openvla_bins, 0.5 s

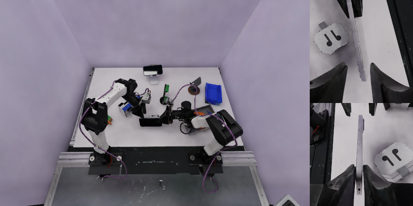R 25 107 928, -99 4 15, 11 -52 85, 10. L -67 71 913, 72 62 30, -26 65 -71, 33. Camera 951, 0 -52 -85

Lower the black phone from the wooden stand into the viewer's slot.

128 127 129 127 129 129 0 138 137 133 111 115 119 87
